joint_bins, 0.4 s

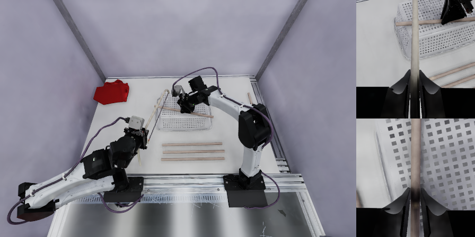R joints 31 113 89 -33 -30 -36, 379 -2 124, 17 68 -71, 97 -24 0, 14. L joints -64 33 39 -30 -43 -16, 188 165 247, 91 -30 -30, -32 -95 0, 10. Camera -114 14 860, 51 1 -86, -1 -100 -2

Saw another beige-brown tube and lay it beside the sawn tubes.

128 128 128 128 128 128 0 141 137 136 96 155 117 0
